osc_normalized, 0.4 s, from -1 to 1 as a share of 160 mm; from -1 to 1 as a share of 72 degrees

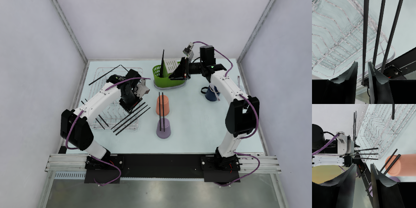R 377 -52 271, 20 94 -28, 39 -34 -86, 23. L 241 173 156, 14 -10 -99, -70 -71 -2, 17. Camera -188 7 960, 50 3 -86, 1 -100 -2

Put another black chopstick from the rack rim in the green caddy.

[0.000, 0.000, 0.000, 0.000, 0.000, 0.000, 0.46, 0.002, -0.002, 0.000, -0.001, -0.005, 0.002, 0.63]
